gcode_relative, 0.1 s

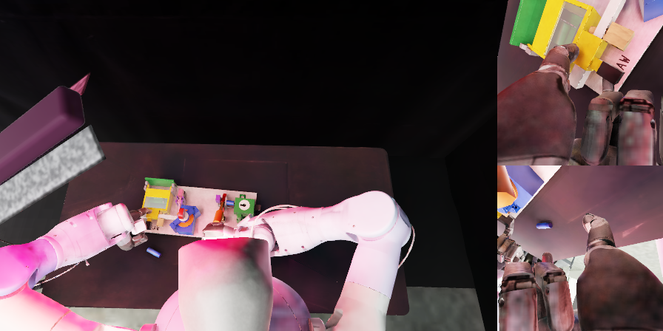R 290 95 120, 26 43 -86, -6 -89 -46, 66, tips -60 -51 201, -57 -130 203, -28 -74 101, -8 -76 93, 11 -84 84. L 395 295 58, 48 -60 -64, -59 32 -74, 48, tips -53 67 197, -51 125 197, -28 79 96, -7 80 91, 12 87 82. Camera 74 -35 1201, 41 -1 -91, -3 -100 0

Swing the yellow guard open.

T1 G91 G1 X0.0 Y0.0 Z0.0 A0.0 B0.0 C0.0 S69.5
T2 G91 G1 X-0.7 Y-0.6 Z-0.5 A0.0 B0.0 C0.0 S49.5
